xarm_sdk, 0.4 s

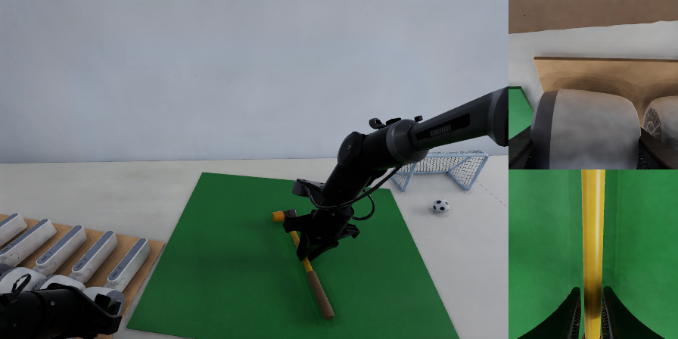R 330 -101 34, -12 35 -93, 24 -90 -36, 13. L 213 261 37, 52 -11 -85, 20 98 0, 51. Camera 11 5 470, 81 1 -59, 2 -100 2
right.set_servo_cartesian([329.8, -100.5, 34.2, -158.6, 1.1, 15.6])
right.set_gripper_position(107)
left.set_servo_cartesian([213.3, 261.1, 36.6, -179.9, 32.3, 168.2])
left.set_gripper_position(436)

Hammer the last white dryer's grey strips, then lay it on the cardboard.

right.set_servo_cartesian([326.8, -99.3, 27.4, -158.2, 3.2, 16.1])
right.set_gripper_position(0)
left.set_servo_cartesian([214.8, 264.0, 37.2, -180.5, 32.5, 168.3])
left.set_gripper_position(399)
